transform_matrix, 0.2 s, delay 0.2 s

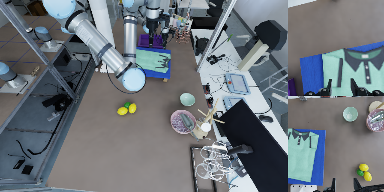R 421 -366 523, 0 0 -100, -1 -100 0, 42. L 578 80 214, 14 -1 -99, -25 -97 -2, 42. Camera 416 -1127 1000, -3 57 -82, 100 6 1
right matrix: 1.000 -0.013 0.002 0.421 -0.013 -1.000 0.004 -0.366 0.002 -0.004 -1.000 0.523; gripper: 0.042
left matrix: 0.959 -0.249 0.138 0.578 -0.250 -0.968 -0.015 0.080 0.137 -0.020 -0.990 0.214; gripper: 0.042

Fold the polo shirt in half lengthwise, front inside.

right matrix: 1.000 -0.014 0.003 0.421 -0.014 -1.000 0.005 -0.367 0.003 -0.005 -1.000 0.523
left matrix: 0.959 -0.247 0.140 0.578 -0.247 -0.969 -0.018 0.078 0.140 -0.017 -0.990 0.277
